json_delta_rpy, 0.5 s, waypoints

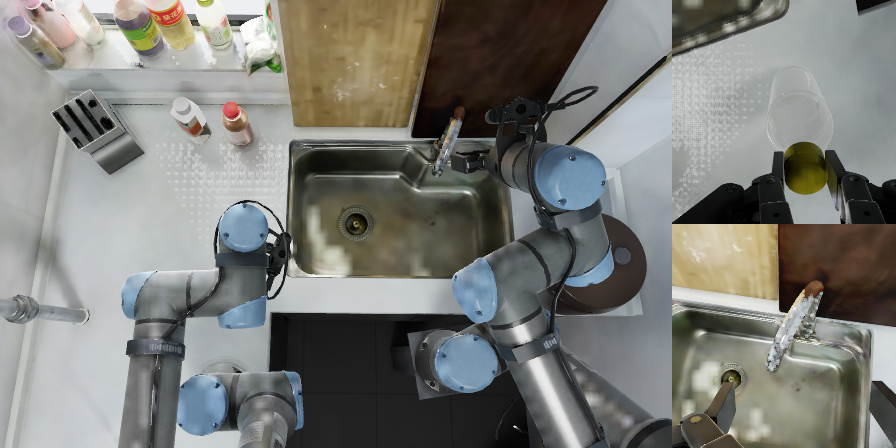R 376 -332 422, 49 0 -87, 1 -100 0, 88. L 305 170 229, 11 22 -97, -90 44 0, 30. Camera 66 -12 1256, 25 -4 -97, -15 -99 0

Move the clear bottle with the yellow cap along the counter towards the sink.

{"left": {"position": {"x": -0.2, "y": 0.0, "z": -21.0}, "rotation": {"roll": 0.0, "pitch": 0.2, "yaw": 0.0}, "grip": 0.00}}
